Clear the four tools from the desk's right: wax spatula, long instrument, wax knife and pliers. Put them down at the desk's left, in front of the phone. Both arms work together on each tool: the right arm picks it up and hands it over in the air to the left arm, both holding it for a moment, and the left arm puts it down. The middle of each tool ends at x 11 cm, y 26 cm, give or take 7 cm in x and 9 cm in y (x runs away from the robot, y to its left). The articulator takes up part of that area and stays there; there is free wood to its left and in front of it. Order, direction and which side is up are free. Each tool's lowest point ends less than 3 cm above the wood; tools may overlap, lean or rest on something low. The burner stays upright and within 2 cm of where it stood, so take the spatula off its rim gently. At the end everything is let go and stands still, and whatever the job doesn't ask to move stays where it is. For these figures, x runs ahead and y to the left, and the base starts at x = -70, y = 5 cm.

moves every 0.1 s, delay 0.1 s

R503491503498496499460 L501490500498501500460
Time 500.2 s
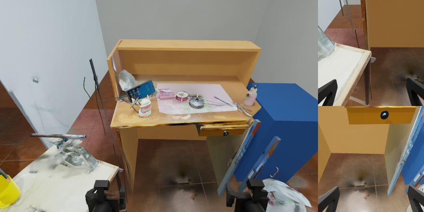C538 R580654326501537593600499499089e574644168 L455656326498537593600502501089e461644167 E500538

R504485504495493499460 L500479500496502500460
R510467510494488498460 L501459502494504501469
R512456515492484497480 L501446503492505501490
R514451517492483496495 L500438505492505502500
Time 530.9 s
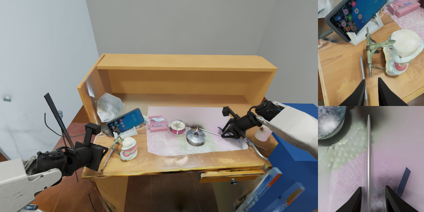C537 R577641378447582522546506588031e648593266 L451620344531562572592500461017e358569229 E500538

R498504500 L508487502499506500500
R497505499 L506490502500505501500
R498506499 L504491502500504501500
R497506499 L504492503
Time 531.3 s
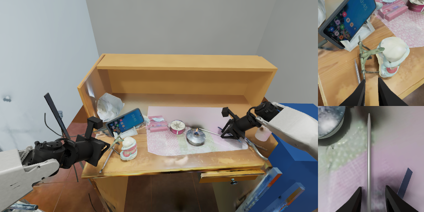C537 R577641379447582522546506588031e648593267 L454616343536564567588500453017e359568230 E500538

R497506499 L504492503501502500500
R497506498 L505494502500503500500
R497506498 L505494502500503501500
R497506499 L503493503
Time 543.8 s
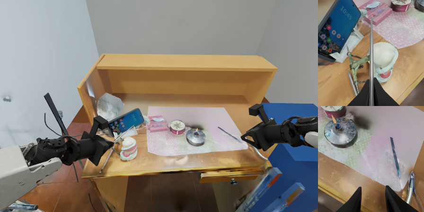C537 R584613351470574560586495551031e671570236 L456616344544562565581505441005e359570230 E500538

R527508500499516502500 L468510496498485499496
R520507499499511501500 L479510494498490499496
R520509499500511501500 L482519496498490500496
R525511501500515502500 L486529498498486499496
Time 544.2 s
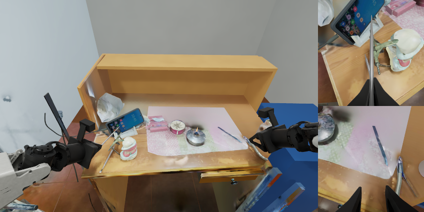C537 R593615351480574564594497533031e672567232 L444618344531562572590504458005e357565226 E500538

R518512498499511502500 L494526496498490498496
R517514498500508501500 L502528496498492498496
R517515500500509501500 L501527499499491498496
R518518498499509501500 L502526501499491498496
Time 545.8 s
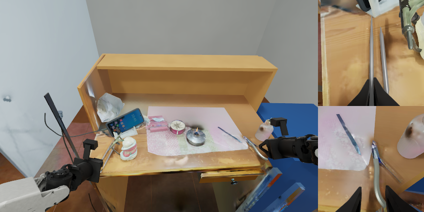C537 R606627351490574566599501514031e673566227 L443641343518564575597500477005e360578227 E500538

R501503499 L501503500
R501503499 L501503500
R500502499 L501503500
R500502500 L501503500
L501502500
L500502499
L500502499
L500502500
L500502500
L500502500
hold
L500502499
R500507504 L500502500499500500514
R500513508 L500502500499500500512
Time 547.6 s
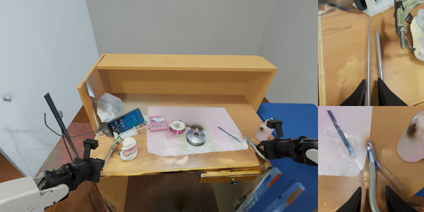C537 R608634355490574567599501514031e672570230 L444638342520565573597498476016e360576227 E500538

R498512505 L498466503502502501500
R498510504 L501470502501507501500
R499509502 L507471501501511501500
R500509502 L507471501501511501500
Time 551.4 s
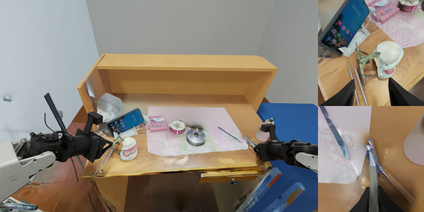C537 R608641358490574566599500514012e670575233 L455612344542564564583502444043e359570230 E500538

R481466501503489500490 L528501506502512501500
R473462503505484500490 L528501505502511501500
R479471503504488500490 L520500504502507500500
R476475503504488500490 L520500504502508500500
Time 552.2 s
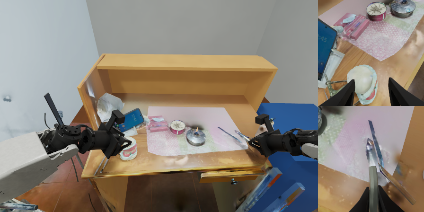C537 R594626356473573563590496544012e671571234 L473612347557562554565507424043e365582241 E500538

R470481502503488500490 L519501503502508500500
R467483500503487500490 L520499504502507500500
R462485499504484500490 L522501504502509501500
R468486500504488501490 L518500505501508501500e507502517
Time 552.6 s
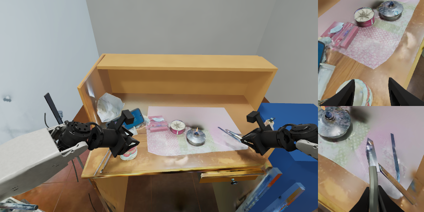C537 R584622355463572558580493559012e669573237 L480612347562562548555510417043e368585247 E500538

R466490499503487501490 L521498504502508500500e508502519
R461492497504484500490 L522496505503510500500
R468491499504488500490 L516496507503507500500
R466491500504487500490 L521498505502508500500
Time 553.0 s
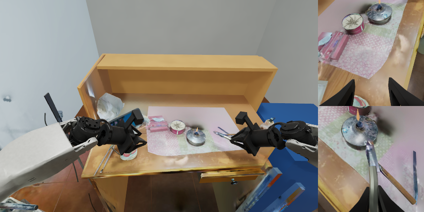C537 R572621353454572553568490573012e667576242 L487612349566562542545513411043e371586253 E500538

R462492498503484500490 L524501503502510501500
R468489501504487501490 L520501503501508500500
R465489500504487501490 L521497504502508500500
R462491498504484500490 L523500503502510501500
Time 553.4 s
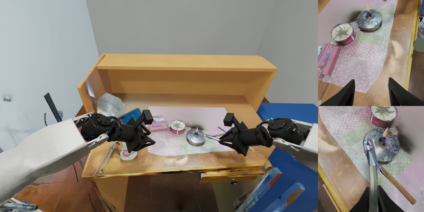C537 R561621352446571545554488583012e664579248 L495613349570562535533514407043e376589260 E500538

R469491499503487500490 L517499506502507501500
R464489499504487501490 L522499503502508500500
R461491498504484501490 L524501502502510500500
R470490500504487501490 L518502503502507500500
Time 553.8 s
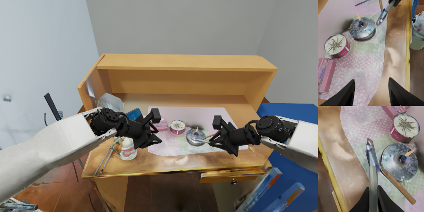C537 R548622350440572535535485592012e660581256 L503613350573563527520517404043e380590267 E500538

R468488500504488501490 L519501502502507500500
R469489498504487500490 L519503500502509501500
R469487499504487500490 L518503502502508501500
R477487500503491501490 L514500501501505500500
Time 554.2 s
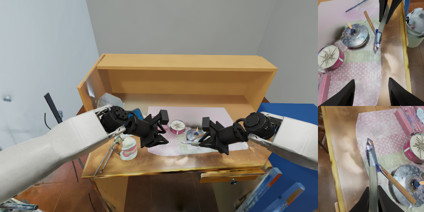C537 R540621349436572528522483596012e656583262 L509613351575563521511520403043e384590271 E500538

R482486501502495501490 L511501499
R485487501502496501490 L509503500500502500500
R485487501502496501490 L508505501
R485487499502496501490 L509504500
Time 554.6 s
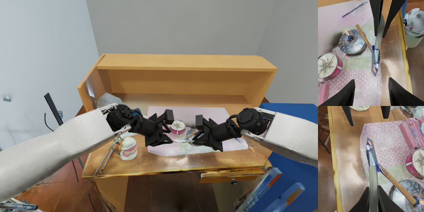C537 R534619349434571525516481597012e653583266 L513613351575563519508520402043e387591274 E500538

R487488499502496501490 L508502499500502500500
R489489500502497501490 L507503500
R489490500501497501490 L506502500
R488490499501497500490 L507502500501501500500
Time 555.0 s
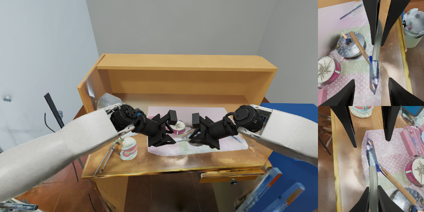C537 R531617349433571523513481597012e652583269 L516614351576563518506520402043e389591276 E500538

R490490499502497500490 L505503499
R492491500502498501490 L504503499
R495493500 L502502500
R496494499 L501502500
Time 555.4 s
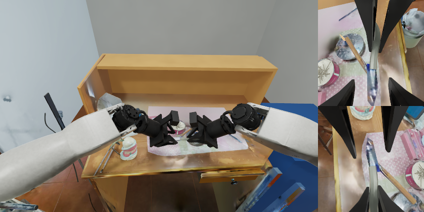C537 R529616350434571523512480597012e650583270 L517614350576563517505521402043e389592277 E500538

R496494498 L501502500
R495494498 L501502500
R497496500 L501502500
R497497499
R498498499
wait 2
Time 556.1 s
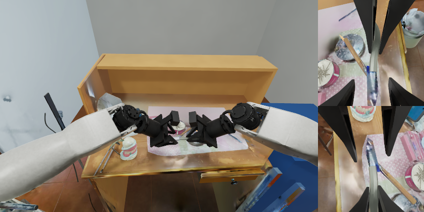C537 R528615349433571523511480597012e650583271 L517614350576563517505521402043e389592277 E500538

hold
hold
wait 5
R500502500 L500501500500501500460
L500501500500501500460
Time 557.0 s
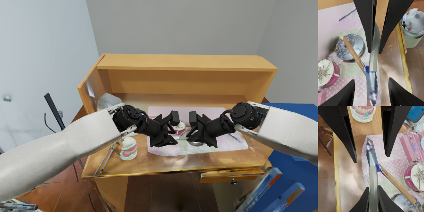C537 R528614349433571523511479597012e650583271 L517614350576563517505521402036e389592277 E500538

R500502500 L500501500500500500471
R500502500 L500501500500500500487
R500502500 L500501500500500500487
R500502500 L500501500500500500487
R500502500
R500502500
R500502500
R500502500
R500502500
hold
R500502500
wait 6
R500502500500500500521
R500502500500500500521
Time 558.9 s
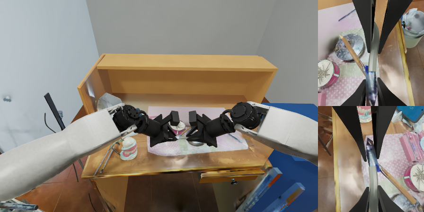C537 R528614350433571523511479597013e650583271 L517614350576563517505521402014e390592277 E500538

R500502500500500500518
hold
hold
R501502500
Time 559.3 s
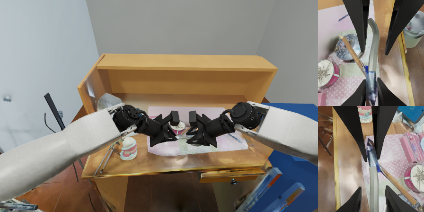C537 R528614349433571522511479597031e651582271 L517614350576563517505521402014e389592277 E500538

L500502500
R507495499 L498502500
R513488497 L496502499
R524486500499503499500 L486502499499495499490
R532487505498506499500 L476503498498491499490
R533495508496508498500 L464505496498487499490
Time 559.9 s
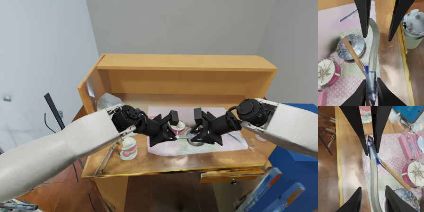C537 R533610349433571523512480597031e653580268 L516614350576562519508521402014e388592275 E500538

R530502509494510498500 L458507496498484499490
R523503508495508498500 L465507495498487499490
R522504508496508498500 L466508493497488499490
R524506510495509498500 L463506495497486499490
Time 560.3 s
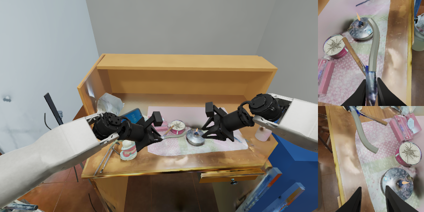C537 R543609351437574525522486597031e657577264 L502615350572562532528518406014e379591263 E500538

R523506510496509498500 L469503494498489499490
R524506511496509498500 L464507495498488500490
R524507509495509498500 L462506496497485499490
R521507508495508498500 L468504494498488499490
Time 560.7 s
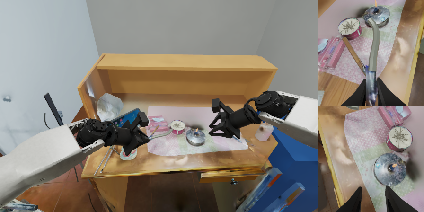C537 R551610355442577528533491594031e658576263 L489614349567561544545514412014e372588254 E500538

R523508509495509498500 L466507494498488500490
R525508509495510499500e505492496 L464506494497486499490
R522507508496508499500e506490496 L468504494498488499490
R525504510496508497500 L465506494498488500490
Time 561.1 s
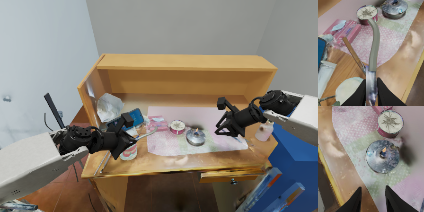C537 R559613358446579528544498590031e659575261 L477615347559561553560510421014e366583244 E500538

R525499513496509498500 L463505495498486499490
R521502511496508499500 L469503494498488499490
R522506509496508498500 L466504495498488500490
R525507509495510498500e503492499 L464503495498486499490
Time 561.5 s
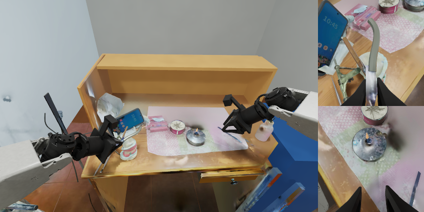C537 R567613362451582529553501585031e660573261 L464616346549562561574507433014e361576235 E500538

R522506508496509498500e504490499 L469502495499488499490
R524501511496508498500 L466505495498488500490
R525499513496509498500 L464505495498486499490
R523502511497508498500 L470504495498488499490
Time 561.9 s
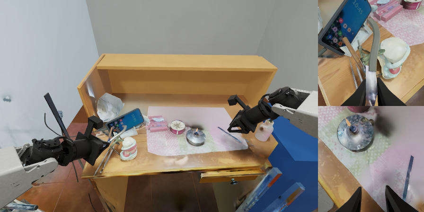C537 R575616365456585529563506578031e661569260 L451616345539562568585504448014e358568229 E500538

R525504510496509498500e504476502 L471514496498487500490
R527504511496510498500 L473523497498485499490
R524501512497509498500e502479503 L481522496498489499490
R523503511498509498500e501486502 L489531495497489499490
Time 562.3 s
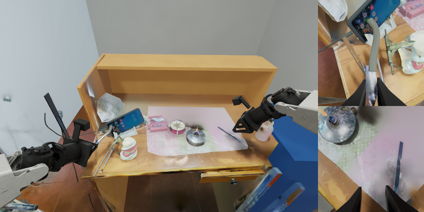C537 R583620367461588527571510570031e662563261 L441620344527563573593502464014e357563225 E500538

R519505509498508498500 L493531499499488499490
R517508505497506499500 L498530500499489498490
R511507503498503499500 L504520499499495498490
R508506502 L503517499e503516500
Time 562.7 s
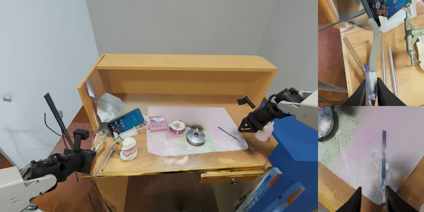C537 R591623370466590527578511562031e662559262 L438631343516564575598500479014e358568226 E500538

R507508500 L500516500
R506509500 L498519499
R506510500 L501521496
R506508500 L501513499
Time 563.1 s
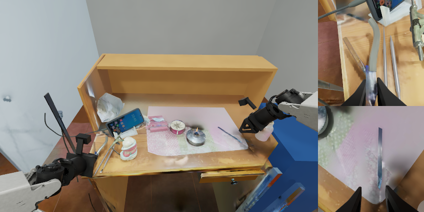C537 R592624371466590528578510562031e662559262 L438636343515565575598500480014e359572226 E500538

R505508499 L500510501
R505508499 L499508502
R505509499e501509497 L500509500
R505509499e501510496 L501510500
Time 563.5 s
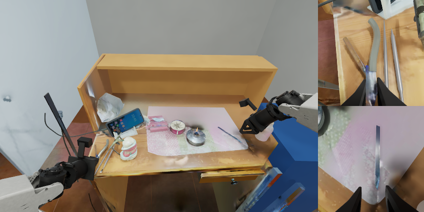C537 R593626371466590528578510562031e663559261 L438639343516564575598500480014e359574226 E500538

R505511497 L500508500
R504509496 L500505499
R503504498 L501502499
R502503499 L500502500
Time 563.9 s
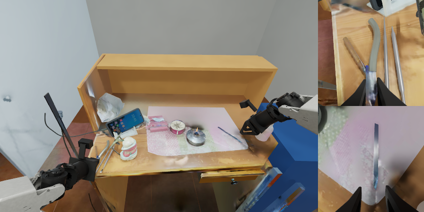C537 R594627371466590528578510562031e663561261 L438641343516564575598500480014e359575226 E500538

R502503499 L500502500
R502503499 L500502499
R501503499 L500502499
R501503499 L500502500
R501503499 L500502500
L500502500
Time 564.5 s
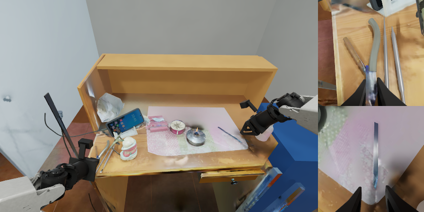C537 R594627371466590528578511562031e663561261 L438641343516564575598500480014e359575226 E500538

L500502499
L500502500
L500502500
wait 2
R498508502 L500502500500500500514
R496514504 L500502500500500500512
R494522506 L500489500500500500510
R490526507 L499478500
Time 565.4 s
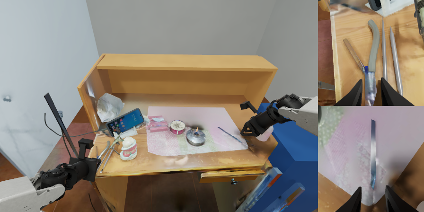C537 R595630371466590528578511561031e662562261 L439641343516564575598499479024e359574226 E500538

R491524506 L500468500500501501500
R493520505 L498460503501502501500
R495513504 L497470503
R497510503 L502474502501507501500
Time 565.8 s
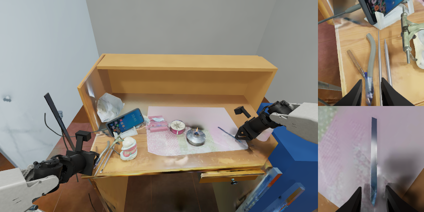C537 R593638373466590527578511561031e660565265 L439629344518565574597499478024e358569226 E500538

R497509502 L507474502501512501500
R498509502 L507475501501511501500
R498507502e498509500 L505478504501508501500
R497506502e499508500 L507484503501507501500
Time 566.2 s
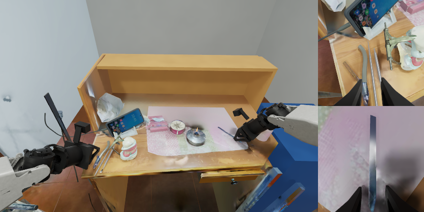C537 R593641374466590527578511561031e659566265 L442620344528565571593499464024e357564225 E500538

R497507500 L507489502500505501500
R498506499 L506492502500504500500
R498505500 L505493502501504500500
R498505500 L504494502
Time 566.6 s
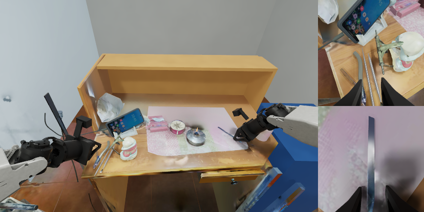C537 R592642374466590528578510561031e659568265 L445616344533565568590499457024e357563226 E500538

R498505500 L504495502500502500500
R497506500 L505495502500503500500
R497506500 L507494502501504500500
R498506500 L504496503
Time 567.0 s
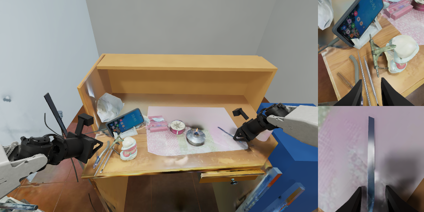C537 R592641374466590528578511561031e659568265 L447614344536565567588499453024e357564226 E500538

R498506499 L501498502
R498506499
R498506499
R498506499
R498506499
R498506499
R498506500
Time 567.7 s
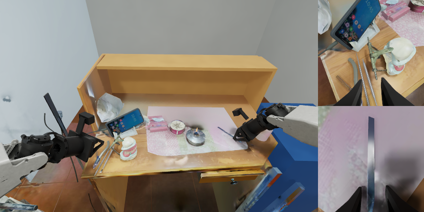C537 R592641375466590528578511561031e659568266 L448613345537564567588499452024e357564227 E500538

R498506499
R498506499 L500502500
R498506499
R498506500
R498506499
R498506499
R498505499500500500495
R498505499500500500495
R498505499500500500492
R497505498500500500492
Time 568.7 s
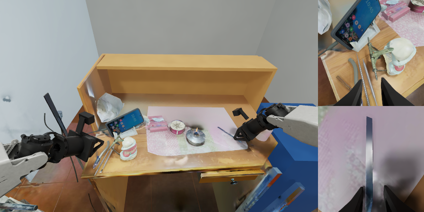C537 R593642375467590528579510561026e659568266 L448612345537564567588499452024e357564227 E500538

R497504498500500500492
R497504498499500501492
R498504498499499501492
R499504499500500500494
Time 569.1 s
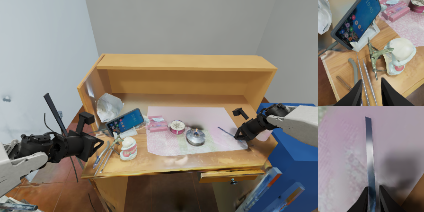C537 R593642375466590528579510561013e659568266 L448612345537564567588499452024e357564227 E500538

R499504499500500499495
R500504500500500499495
R500504500500500499495
R500504500500500499506
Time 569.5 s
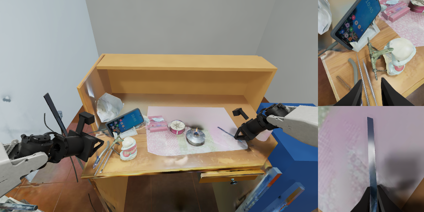C537 R592642375465590528579511561009e659568266 L448612345537564567588499452024e357564227 E500538

R500504500
R500504499
R500504499
R500504499
R500504500
R500499500 L510502501500505501520
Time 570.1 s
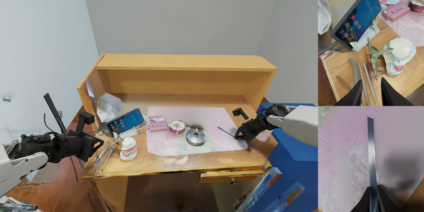C537 R592642375465590528579511561010e659568266 L448612345537564567588499452024e357565227 E500538

R500494500 L520502502501509501520
R497483498501497499500 L532500505502514501511
R494471496502494499500 L538501505502516501500
R496473498502495500500 L527499505502511500500
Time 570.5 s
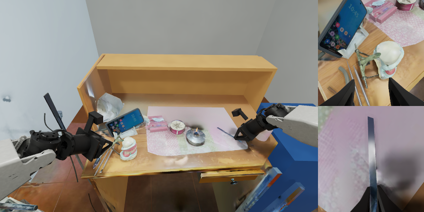C537 R590641373466590526576511564010e659567265 L456612346545564562580503440044e359570231 E500538

R494469499504494500500 L525500503502510500500
R489467494505491499500 L526501503502512502500
R486467492505490499500 L524501505502511502500
R482470491505489499500 L530499505502512500500
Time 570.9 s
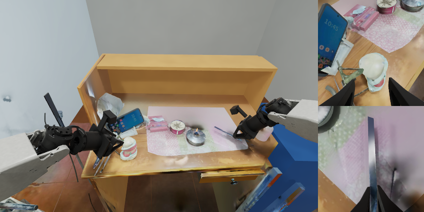C537 R585632369463590524568509573010e660564265 L466612347553564556569507428044e363578238 E500538

R480471489506489500500 L530500504502513501500
R480473491505490500500 L527500505502512501500
R478476490505489500500 L529498505502512501500
R475479492506489499500e499501503 L529498505503513501500
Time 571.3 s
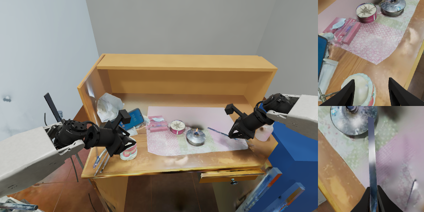C537 R576625362459589521555506583010e661561264 L477613348561564547554510417044e367584246 E500538

R476481493505490499500e498503503 L527498505503512501500
R470487490504489500500 L528498505502512501500
R469494489504488499500 L530498505502513501500
R472492492504489500500 L528497506503512501500
